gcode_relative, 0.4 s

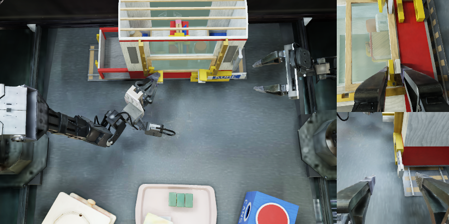R 193 -246 92, 3 93 -36, 100 -2 4, 60. L 190 43 112, 74 -67 -6, -5 4 -100, 16. Camera -147 20 976, 26 -1 -96, -2 -100 0

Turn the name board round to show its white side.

T1 G91 G1 X9.8 Y-2.4 Z-6.7 A2.1 B1.6 C0.2 S59.8
T2 G91 G1 X0.0 Y0.0 Z0.0 A0.0 B0.0 C0.0 S0.0
